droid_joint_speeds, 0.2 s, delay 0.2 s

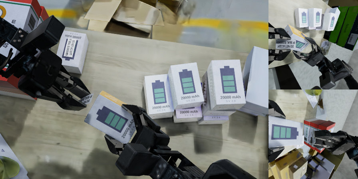R joints -7 -41 63 -137 0 39 -1, 286 64 211, 50 75 -43, 85 -35 38, 73. L joints -22 64 -33 -124 39 46 -66, 309 148 272, -24 -75 -62, -94 2 35, 25. Camera 156 5 899, 29 5 -95, 17 -99 0

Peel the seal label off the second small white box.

[-0.30, 0.45, -0.38, 0.21, -0.50, 0.92, 0.64, 0.47, -0.34, -0.25, -0.61, -0.21, -0.93, -0.11, -0.01, 0.86]
